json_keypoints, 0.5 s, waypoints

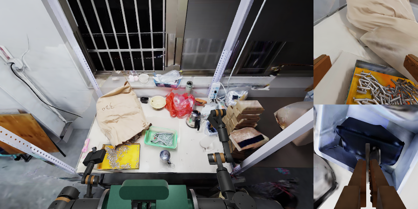R 623 -519 74, 17 -1 -98, -85 -50 -14, 2. L 428 431 100, 93 1 -38, 12 -96 27, 72. Camera -41 -54 1179, 64 2 -76, 0 -100 -3
{"right": {"points": [602.4, -517.7, 192.5, 632.7, -513.3, 76.0, 613.7, -524.6, 72.7]}, "left": {"points": [316.9, 429.5, 145.6, 433.7, 387.3, 112.5, 422.4, 475.1, 88.1]}}

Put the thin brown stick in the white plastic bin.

{"right": {"points": [638.6, -519.9, 166.4, 673.6, -512.2, 50.5, 643.3, -530.1, 45.6]}, "left": {"points": [317.7, 428.3, 147.2, 434.5, 386.0, 114.5, 423.3, 473.8, 90.0]}}
